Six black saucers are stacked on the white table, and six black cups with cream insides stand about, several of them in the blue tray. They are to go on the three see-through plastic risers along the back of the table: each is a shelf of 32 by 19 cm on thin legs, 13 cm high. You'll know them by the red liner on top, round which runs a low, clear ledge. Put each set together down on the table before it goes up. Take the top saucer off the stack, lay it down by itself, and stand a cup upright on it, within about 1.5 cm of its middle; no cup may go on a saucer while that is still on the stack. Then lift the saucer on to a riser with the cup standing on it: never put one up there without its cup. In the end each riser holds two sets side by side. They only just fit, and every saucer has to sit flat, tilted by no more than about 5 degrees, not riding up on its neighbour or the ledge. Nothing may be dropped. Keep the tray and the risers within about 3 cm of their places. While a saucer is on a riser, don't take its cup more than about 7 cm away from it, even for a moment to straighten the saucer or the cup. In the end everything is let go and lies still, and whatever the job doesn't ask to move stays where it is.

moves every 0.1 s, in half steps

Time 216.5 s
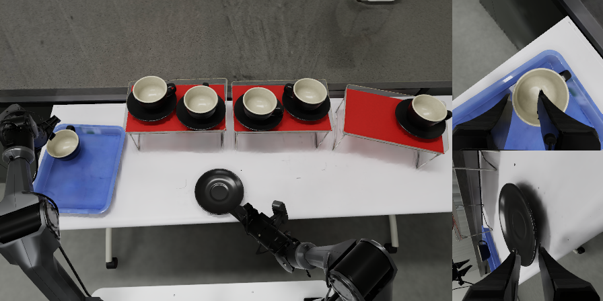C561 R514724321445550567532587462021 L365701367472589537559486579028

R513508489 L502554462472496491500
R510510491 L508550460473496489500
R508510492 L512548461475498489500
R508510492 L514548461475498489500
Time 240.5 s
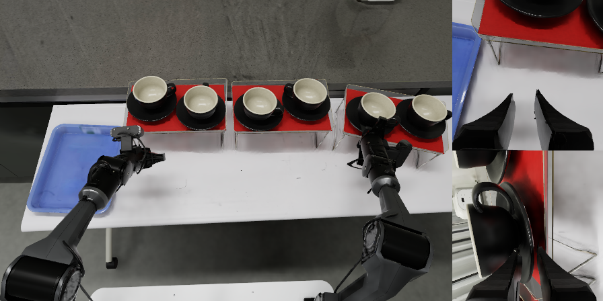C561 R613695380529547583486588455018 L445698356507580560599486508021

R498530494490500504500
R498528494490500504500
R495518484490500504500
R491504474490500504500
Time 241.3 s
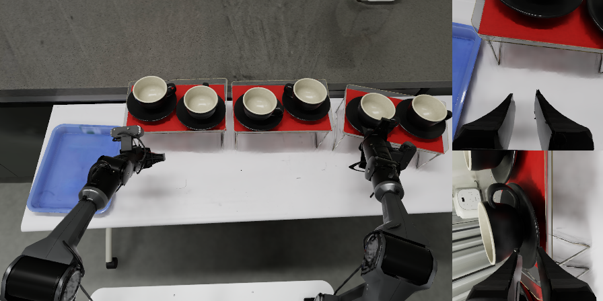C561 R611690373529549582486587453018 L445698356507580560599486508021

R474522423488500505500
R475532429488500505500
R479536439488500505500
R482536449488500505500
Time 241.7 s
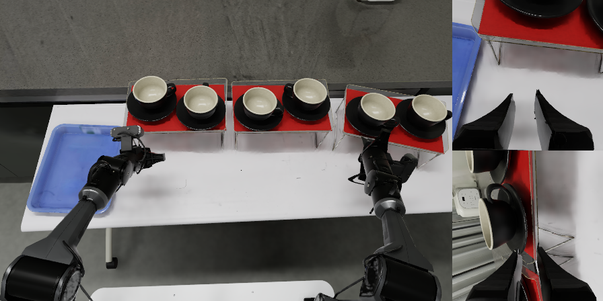C561 R607688363529550582485587453018 L445698356507580560599486508021

R486534459490500506500
R489536469490500506500
R491540474488500505500
R491540476488500505500
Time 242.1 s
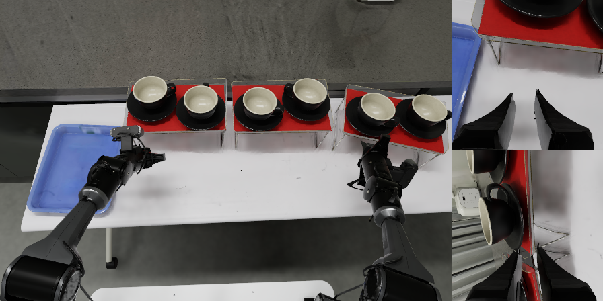C561 R606688360528549582485587453018 L445698356507580560599486508021

R491540474488500505500
R491542474488500505500
R489542473488500505500
R491542478488500505500
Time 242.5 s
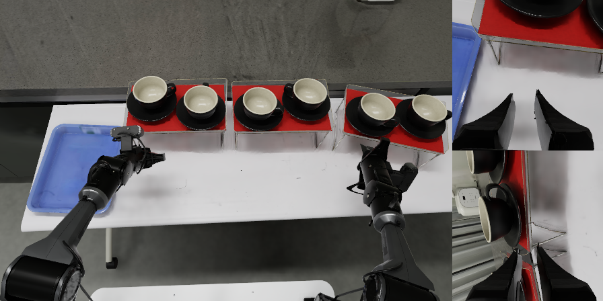C561 R605688357528549582486587453018 L445698356507580560599486508021

R493542484488500505500
R497542488488500505500
R496542490488500505500
R496542490488500505500
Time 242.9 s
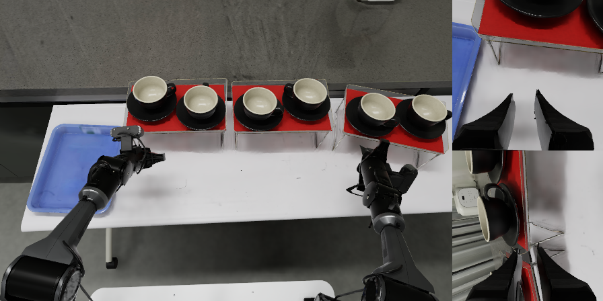C561 R604688356528550582485587452018 L445698356507580560599486508021

R496538492490500506500
R496530494492500504500
R498522496494500502500
R500512498
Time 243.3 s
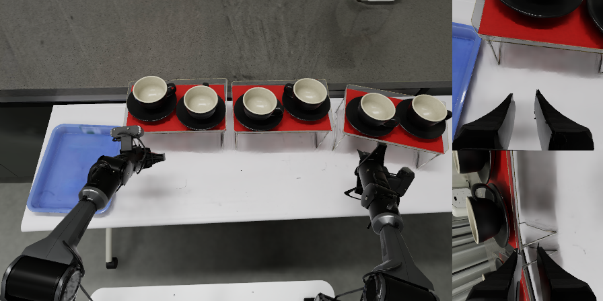C561 R604692355527553580484585449018 L445698356507580560599486508021

R500506500
hold
hold
hold
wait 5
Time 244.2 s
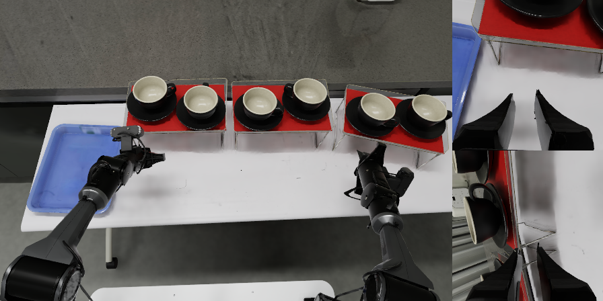C561 R604693355527554580484584449018 L445698356507580560599486508021

hold
hold
hold
hold
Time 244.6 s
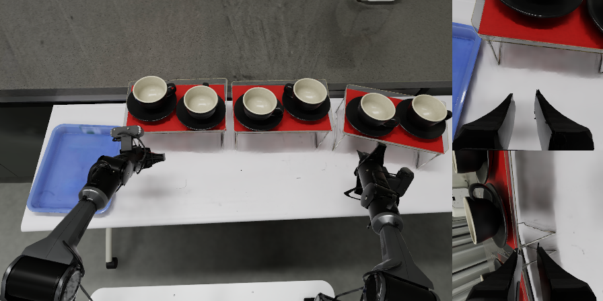C561 R604693355527554580484584449018 L445698356507580560599486508021

hold
hold
hold
hold
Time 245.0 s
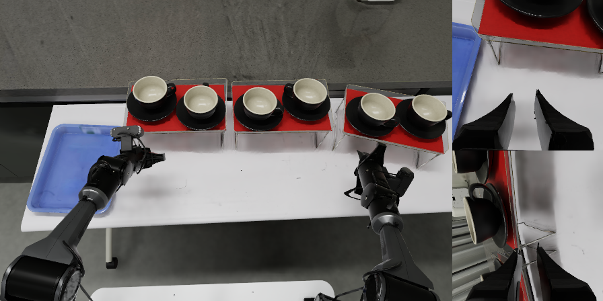C561 R604693355527554580484584449018 L445698356507580560599486508021

done
